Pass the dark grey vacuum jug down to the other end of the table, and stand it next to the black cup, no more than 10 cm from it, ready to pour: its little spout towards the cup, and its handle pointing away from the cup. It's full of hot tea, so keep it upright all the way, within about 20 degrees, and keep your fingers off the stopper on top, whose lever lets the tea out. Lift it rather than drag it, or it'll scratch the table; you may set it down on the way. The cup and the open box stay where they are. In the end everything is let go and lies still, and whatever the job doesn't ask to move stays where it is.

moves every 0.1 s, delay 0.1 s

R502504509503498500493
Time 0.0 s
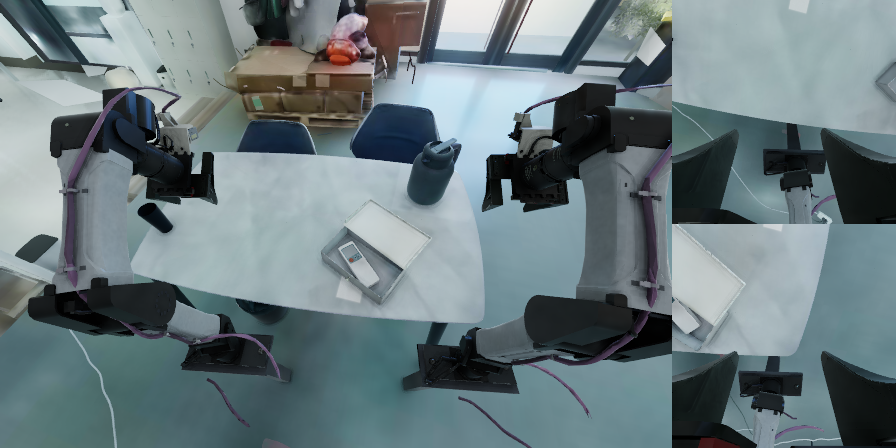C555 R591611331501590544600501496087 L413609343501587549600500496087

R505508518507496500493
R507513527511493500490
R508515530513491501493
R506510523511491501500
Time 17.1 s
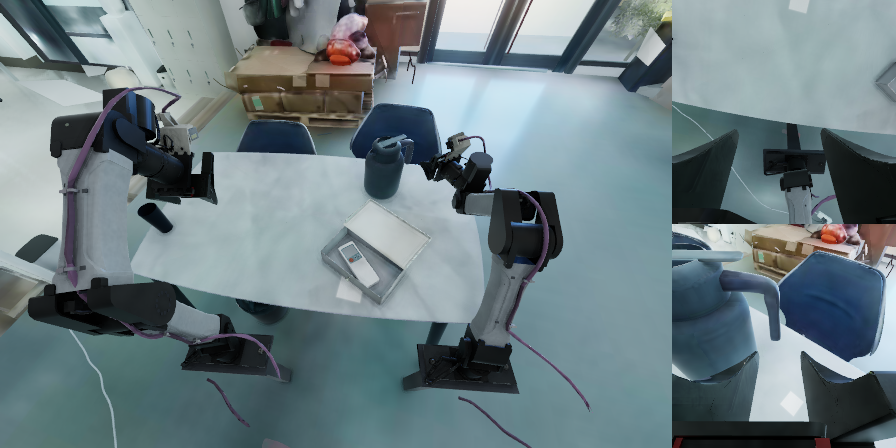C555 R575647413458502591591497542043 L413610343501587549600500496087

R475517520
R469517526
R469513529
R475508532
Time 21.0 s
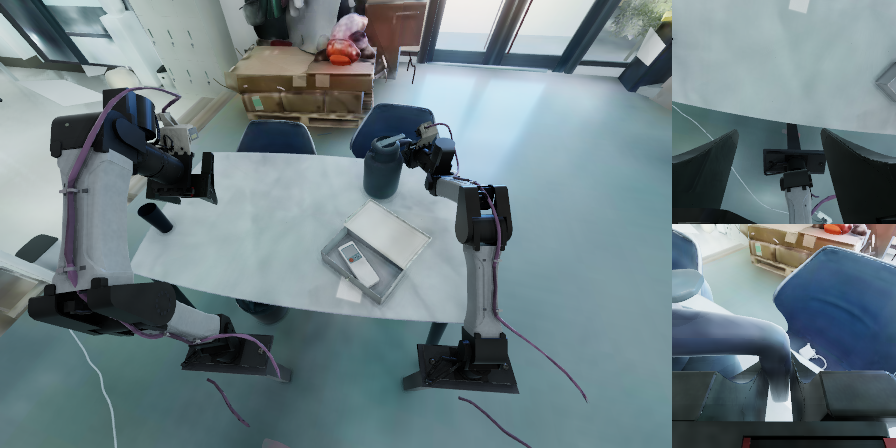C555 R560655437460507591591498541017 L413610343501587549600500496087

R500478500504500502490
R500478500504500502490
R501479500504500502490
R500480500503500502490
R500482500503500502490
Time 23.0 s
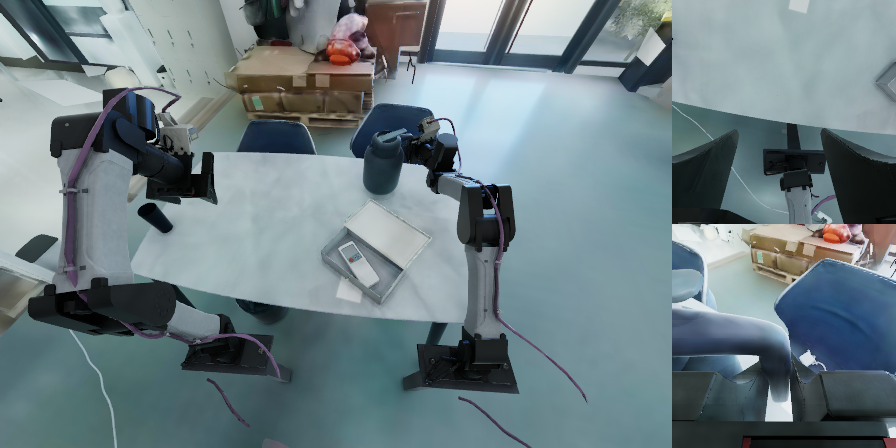C555 R560649436459505591591498541017 L413610343501587549600500496087

R475464504503507500490
R471458504505508499490
R463456502506509499490
R461456501507510500490
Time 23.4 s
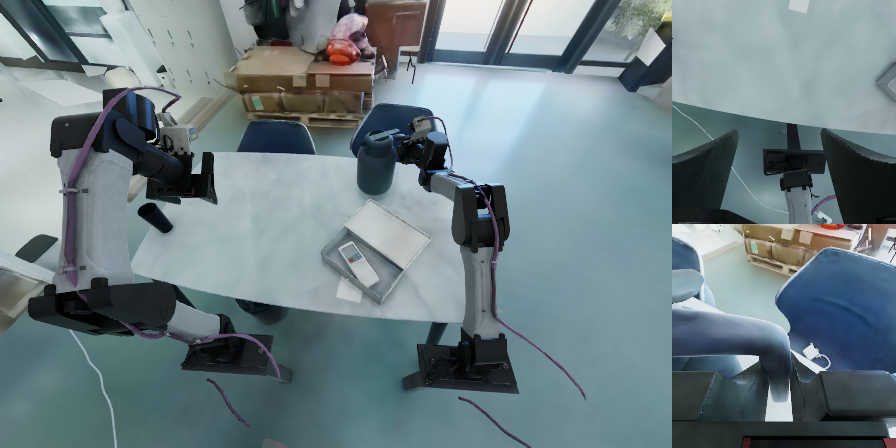C555 R553650436464510593593499537017 L413610343501587549600500496087

R468458501507512500490
R470463499506513500490
R472465497505515500490
R476465498506515500490
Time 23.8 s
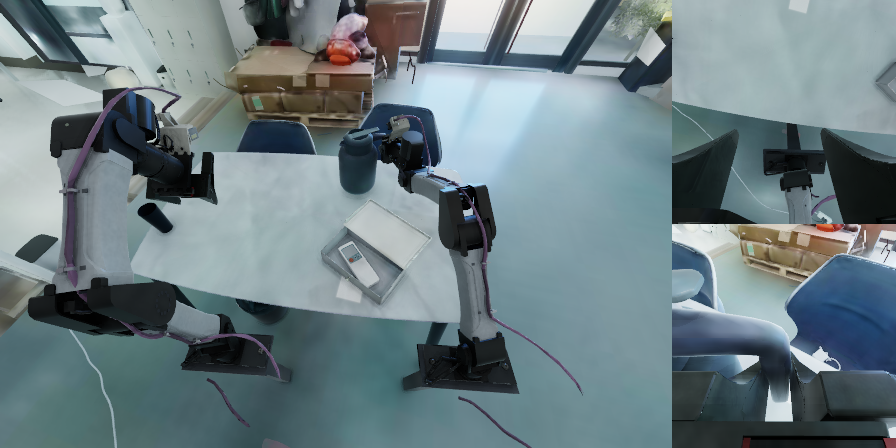C555 R537648435470510595595498531017 L413610343501587549600500496087

R474463494507515500490
R473463492507515501490
R476466491507515501490
R475467487507515501490
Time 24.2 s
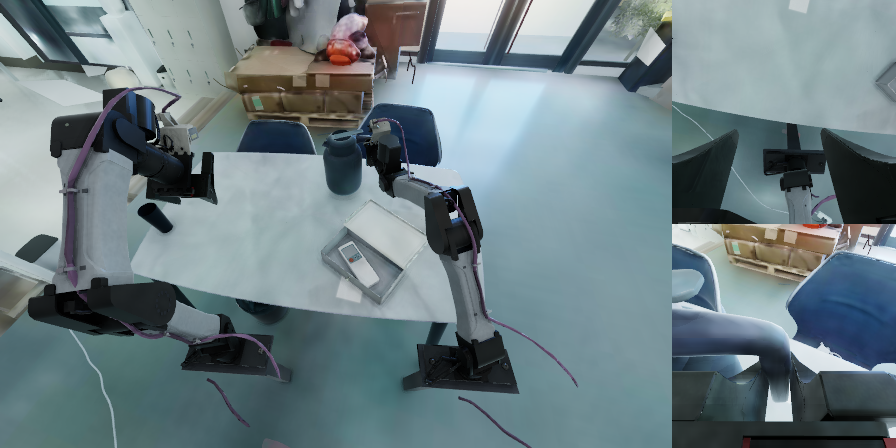C555 R525647432480511597598496520017 L413610343501587549600500496087

R475467483507515501490
R480468484506514501490
R480470480506514502490
R481470476506515502490
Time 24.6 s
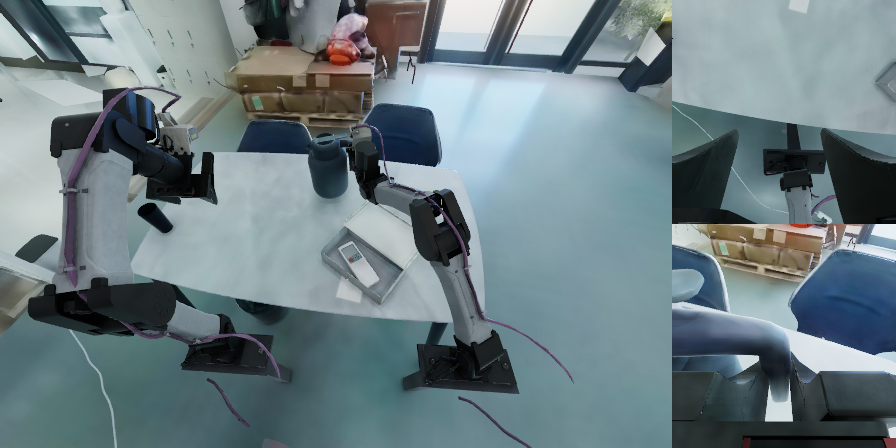C555 R513647425490510599599494511017 L413610343501587549600500496087

R485471476506514502490
R485473472506514502490
R485476469505514502490
R489479469504514502490
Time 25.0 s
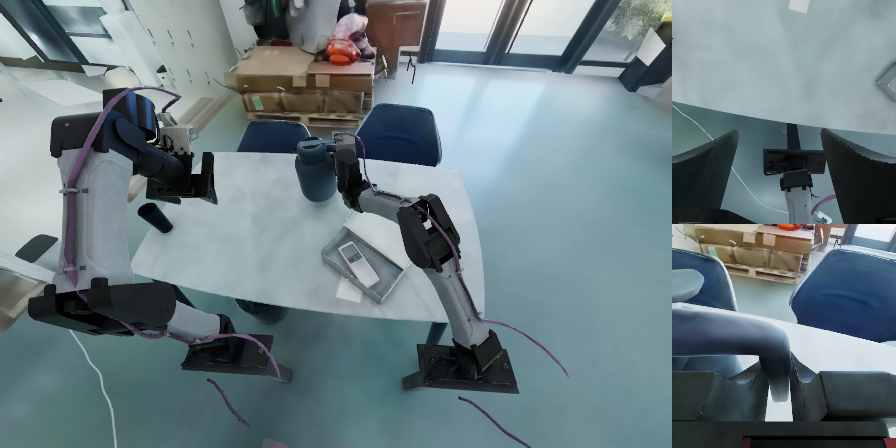C555 R503646418499508600600493502017 L413610343501587549600500496087

R491486467504513502490
R492491465504513502490
R495493468503512501490
R499499475502511501490
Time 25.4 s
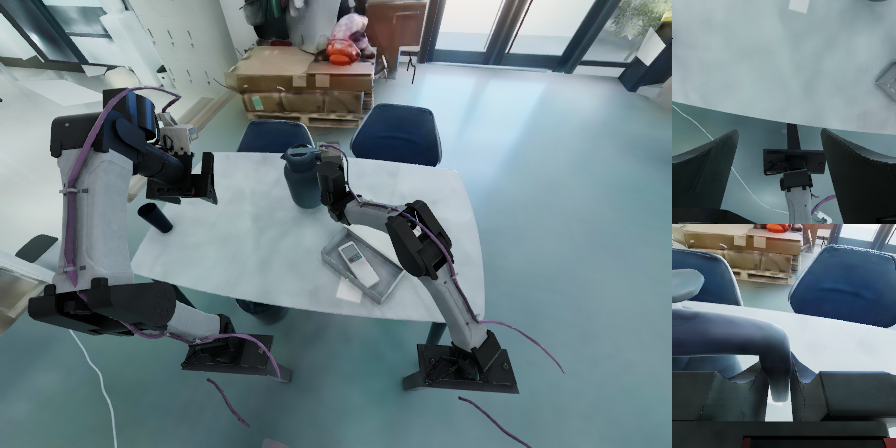C555 R495647407507506600600493494017 L413610343501587549600500496087

R503502481502509501490
R506505487502508501490
R507506491501507501490
R509510495501506500490
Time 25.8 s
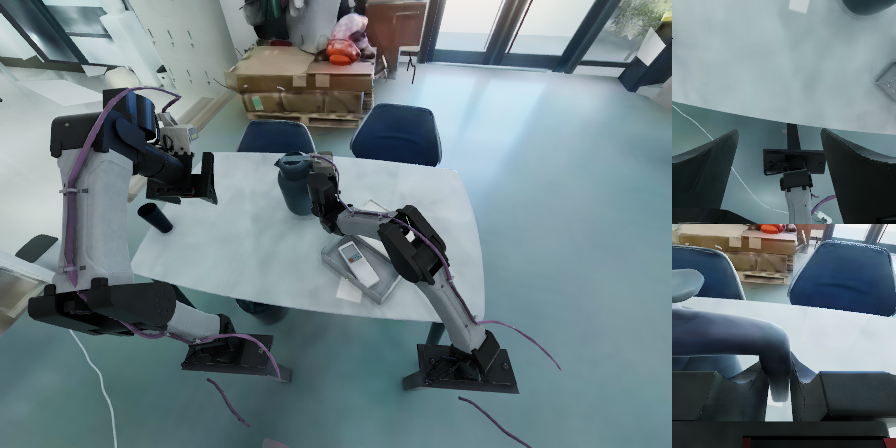C555 R491649401511504599599494490017 L413610343501587549600500496087

R509513496501505500490
R507516497500504499490
R506521497498504498490
R506522498498503497490
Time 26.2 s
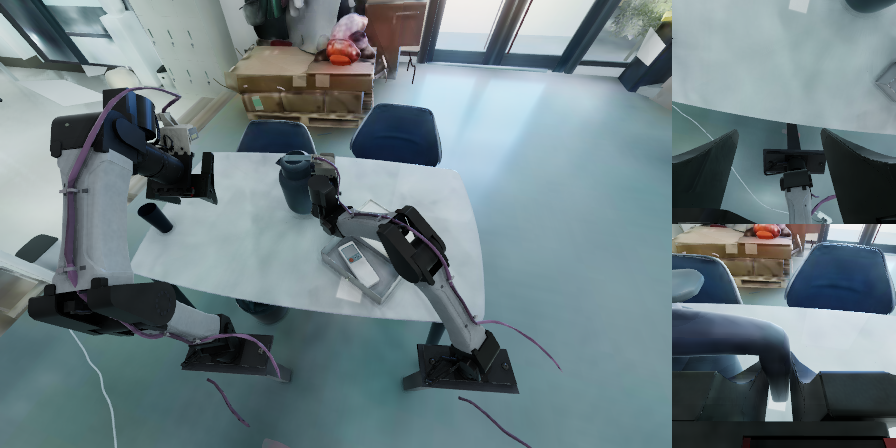C555 R493648401513502599599496487017 L413610343501587549600500496087

R506524498498503497490
R505527499497503497490
R505530499497503497490
R505531499497503496490
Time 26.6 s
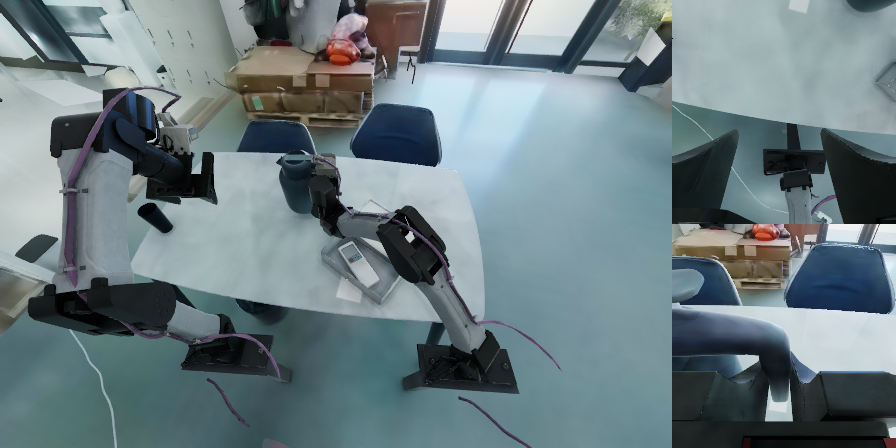C555 R493648401514501599599497486017 L413610343501587549600500496087

R504531499497502496490
R504532499496502496490
R504533499495502495490
R504533499495502495490
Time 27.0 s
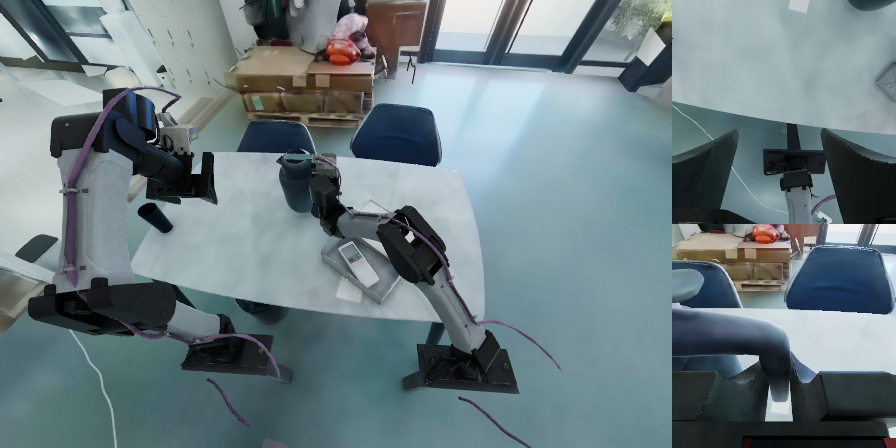C555 R493648401514500599599499486017 L413610343501587549600500496087

R504533499496502495490
R504531499496502496490
R503525499496502496490
R502513499498501497490
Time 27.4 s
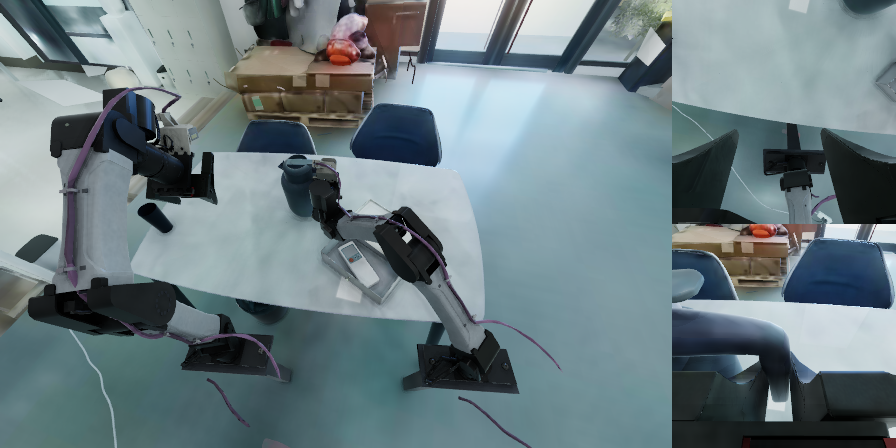C555 R494653400516502599599497484017 L413610343501587549600500496087

R501506499498500497490
R501506499498500497490
R501506500499500497490
R501506500499500497490
R501506500499500497490
R501506499499500497490
R501506499499500497490
R501506500498500497490
R501505500
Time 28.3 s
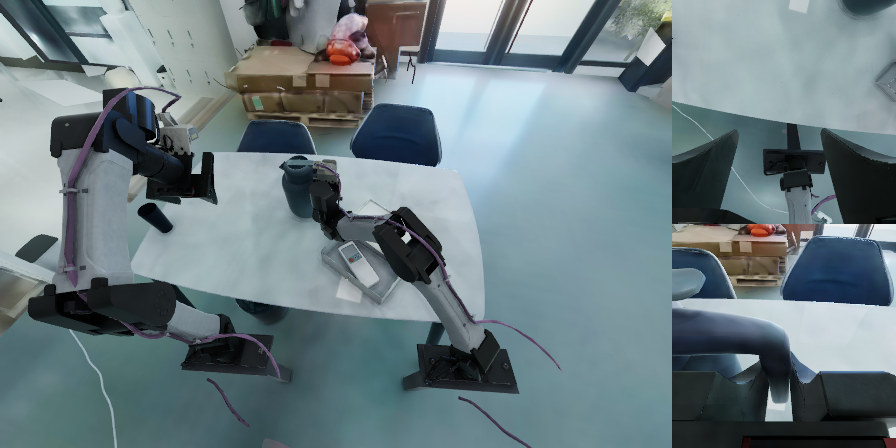C555 R494654400516502599599497484017 L413610343501587549600500496087

R501505499
R500505499
R501505500
R501505500
R500504500
R500504500
R499504500
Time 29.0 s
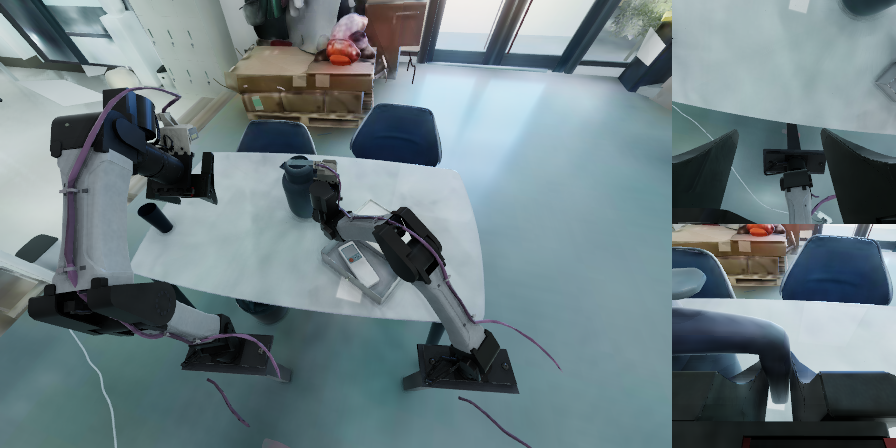C555 R494654400517502599599497483017 L413610343501587549600500496087

R499503500
R499503500
R499503500
R499503500
R500502500
R500502500
R500502500
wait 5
R500502500500500499521
R500502500500500500521
R499501500500500500518
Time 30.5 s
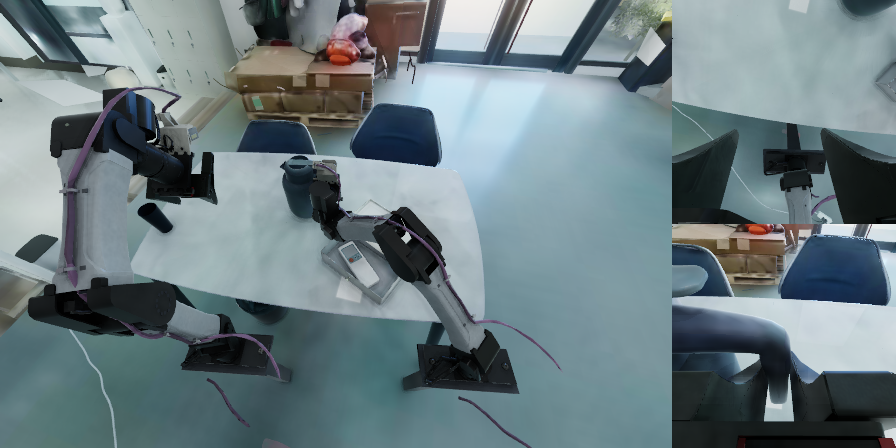C555 R494655400517503599598494483028 L413610343501587549600500496087

hold
R499501500501500503500
R499500500501500504500
R499501500501500503500
R496499490501500503500 L510504504504500500493
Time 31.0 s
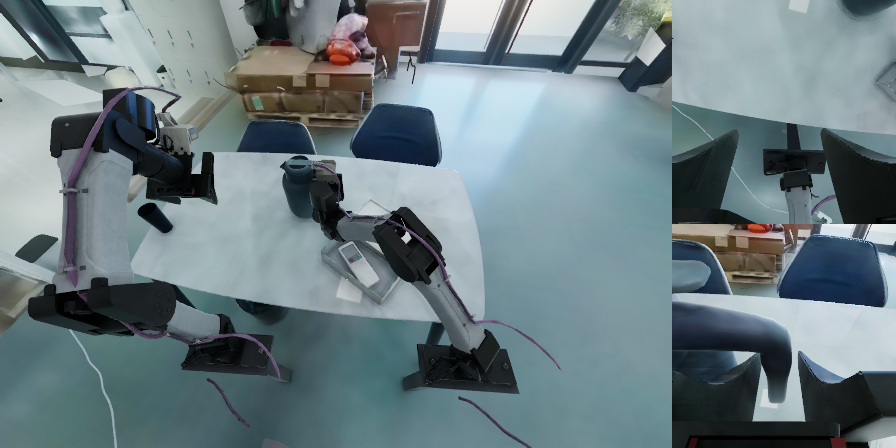C555 R494655400517503599598493484037 L413610343501587549600500496087

R493498479 L519508507507501500493
R492499465 L529513507510501499489
R492493455 L532513505512499499492
R495480453502502502500 L532513505513498499495
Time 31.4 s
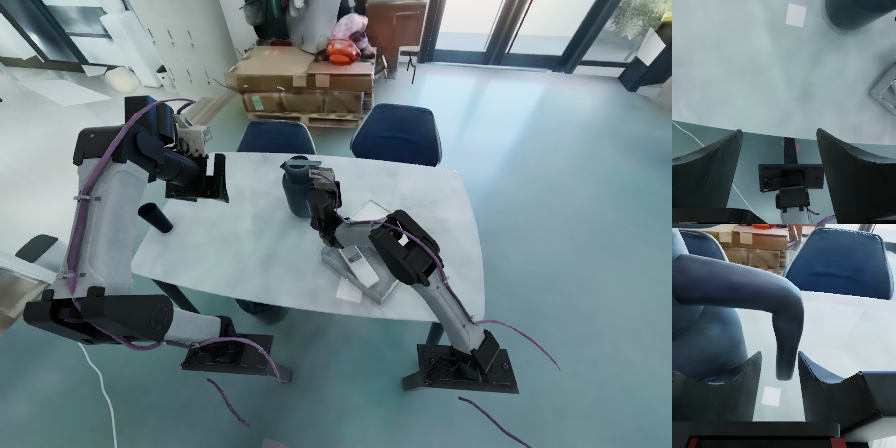C555 R492660394514505599599491486037 L420613348504582557600500492076

R509460459503503505500 L531514505512497499492
R522453464503503505500 L531516507512497499492
R530450467503503505500 L531517508513496499500
R525460479503504505500 L517512503508496499500
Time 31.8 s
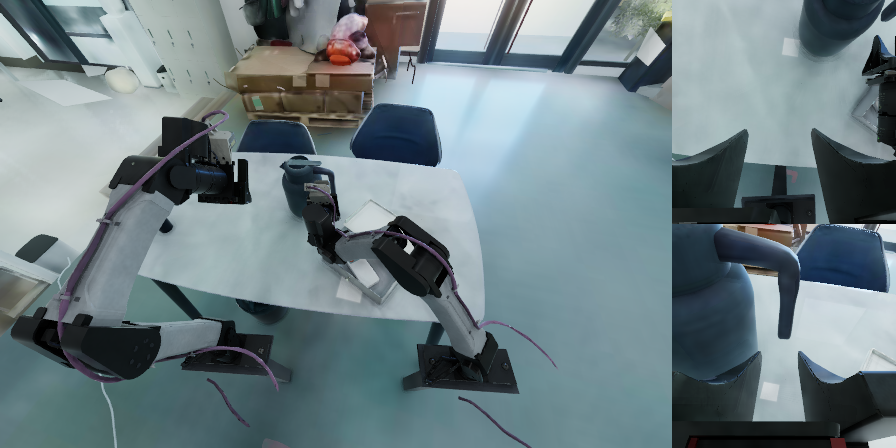C555 R491656380512505599599491489038 L434618352508572569599500489066

R529468482502503505500 L515511502508495499493
R536475481501502504500 L519510507511496499493
R542473477500501504500 L528513508513498499500
R533471485501501505500 L517512504508497500500
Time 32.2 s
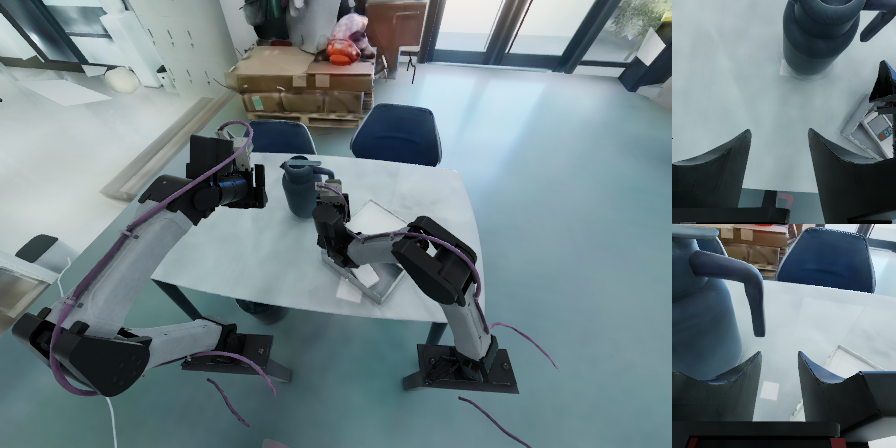C555 R500650374513506599599491487038 L443622355510562578599499488060

R534470487502500505500 L516513504508496500492
R538477485501499504500 L520511508512496499492
R544481481499499502500 L526514508513498499495
R534480486500500503500 L515513504508497500500
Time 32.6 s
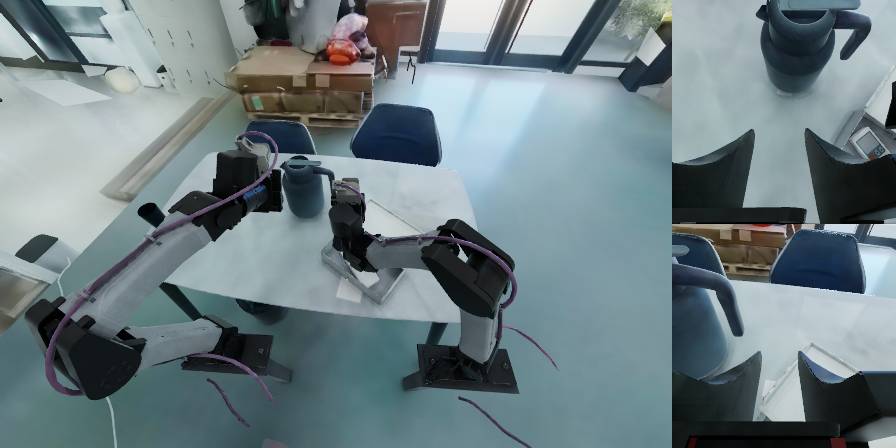C555 R510645369512507599599493488038 L453626359512552585599498487052

R533479486501499504500 L514513505508496500492
R536484483500499503500 L520515509511497500493
R544485480499499503500 L527521510511498500500
R534484485500499504500 L516523506506497503500
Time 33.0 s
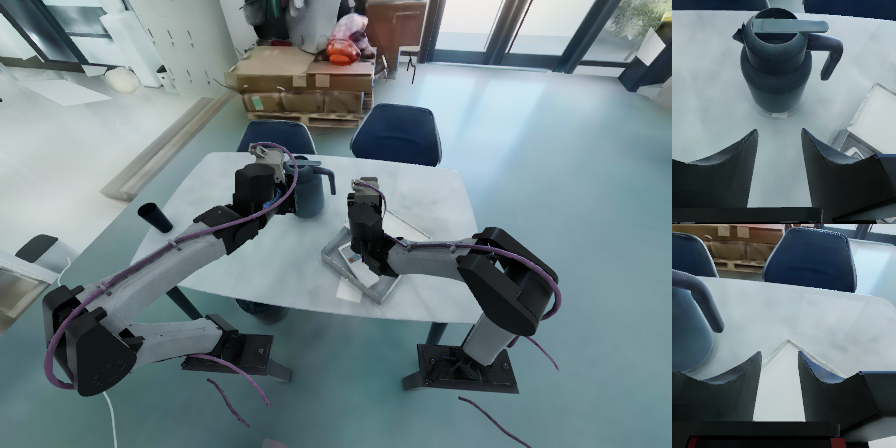C555 R520641364511509599599493489038 L463628362515538591599496486045

R533483485501499504500 L515522506506497503500
R535488483500498503500 L519518509510497501500
R542489480499498502500 L526522510511499501500
R533488484500499503500 L515525505505498504500
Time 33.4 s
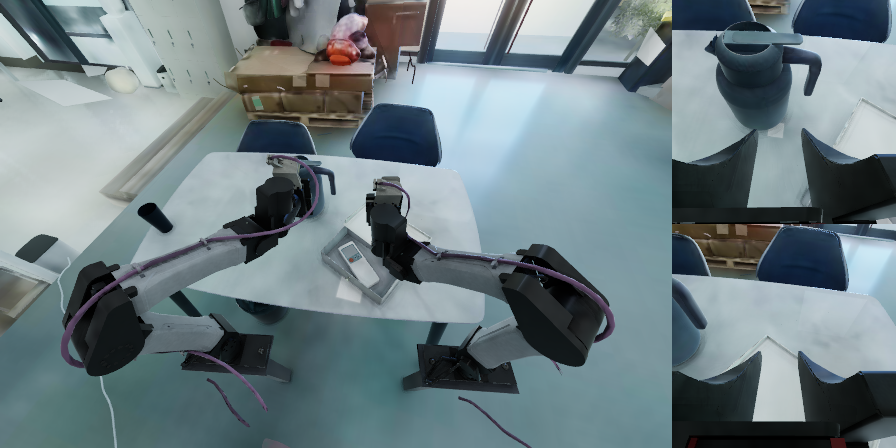C555 R531638359510511599599495491038 L472632366516525595599493485045

R529488485501498503500 L516526506506498505500
R528494485 L519519509509499502500
R530496484499498501500 L522522508509499504500
R526494486 L516525505505499506500
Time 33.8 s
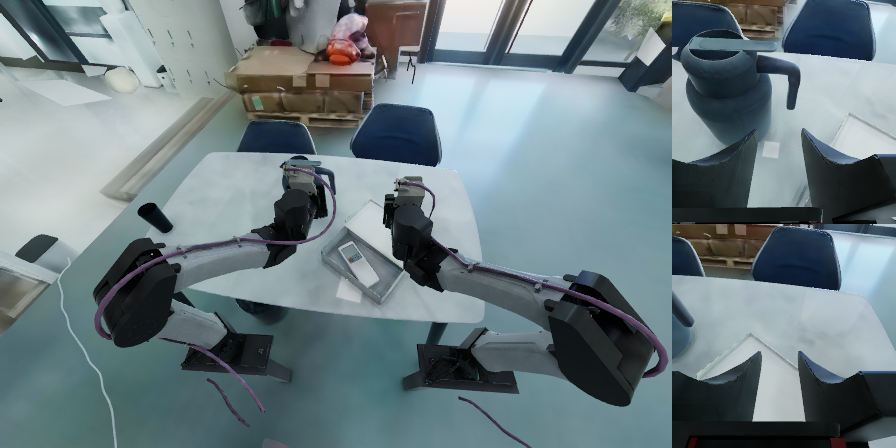C555 R541635355509512599600496492038 L481636369518513598598492483045

R516495490 L512521503505499505500
R509498494 L509516503504499504500
R506503495 L507516502503499504500
R507503496 L506514502502499504500
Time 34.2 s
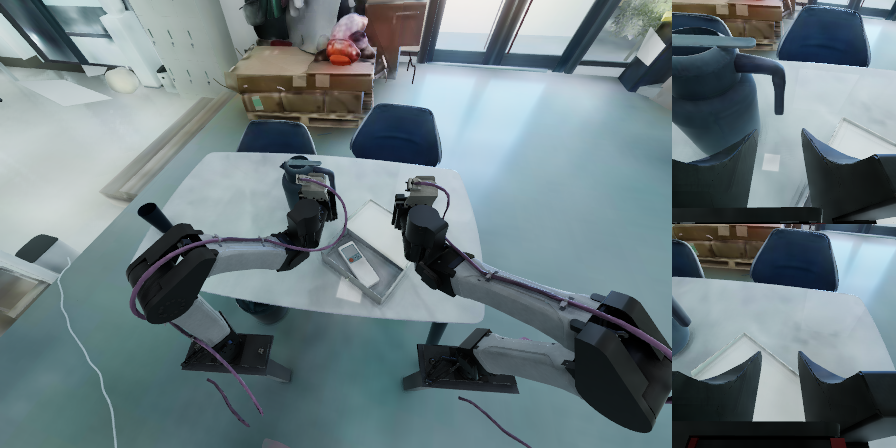C555 R544632354507511599600498493038 L487640371518506598598493482045

R508503496 L505511502502499504500
R508502496 L505510501502499504500
R506501496 L506508502503499503500
R504499498 L507507502503499502500
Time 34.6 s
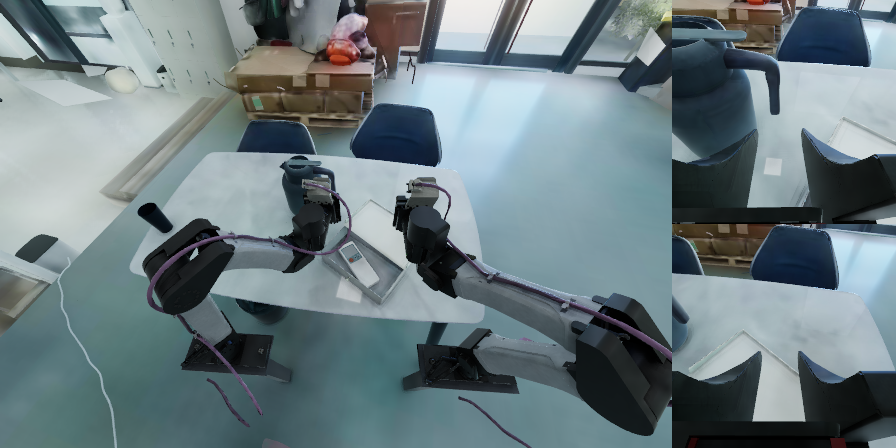C555 R545633353507512599600497494038 L490643372518503598598494482045

R502500499 L506506502502500502500
L504503501
L502499501
L502498501
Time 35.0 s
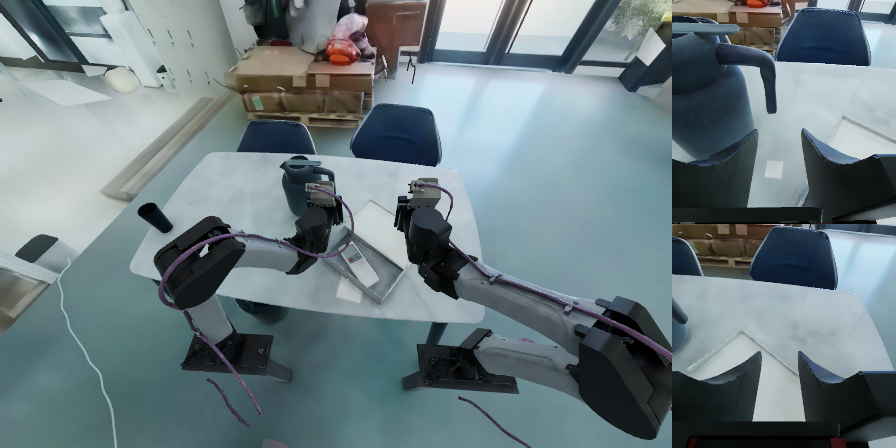C555 R546633353507512599600497493038 L491645372518502598598495482045

L502498501
L502499501
L501499501
L501498501
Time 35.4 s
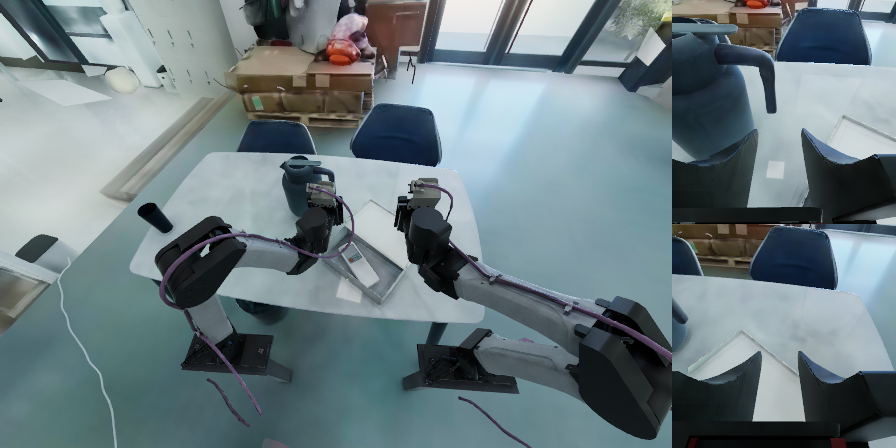C555 R546633353507512599600497493038 L491645372518501598598497482045

L501497501
L501497501
L501498501
hold
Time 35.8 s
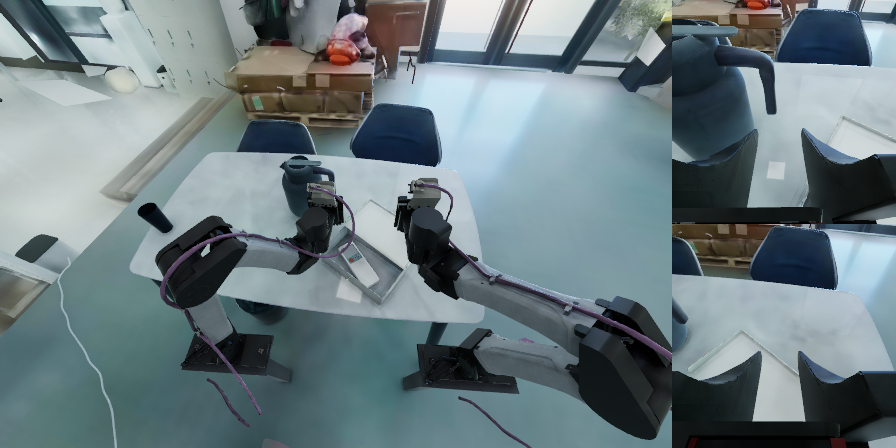C555 R546633353507512599600498493038 L491645372518501598598497482045

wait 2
L496506510500499500500
L491513519
L490518530500499501500
L489520538
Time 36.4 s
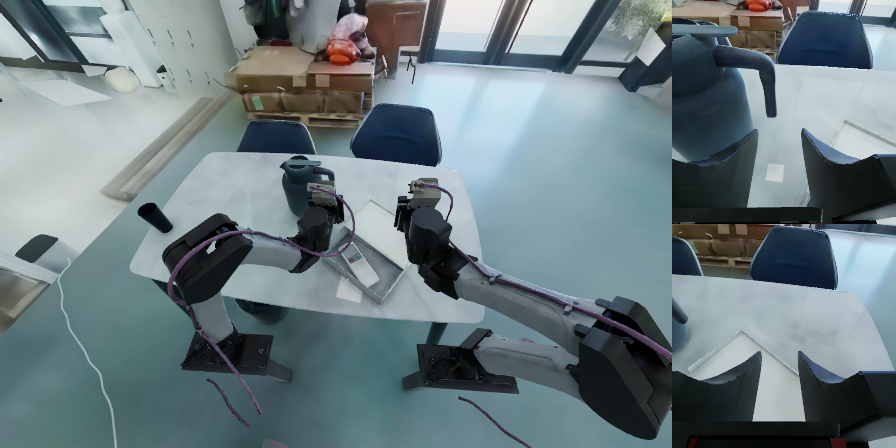C555 R546633353507512599600498493038 L491647376516500599599496484045

L494517540500500501500
L500511541
L504507541
L504503530499503500500
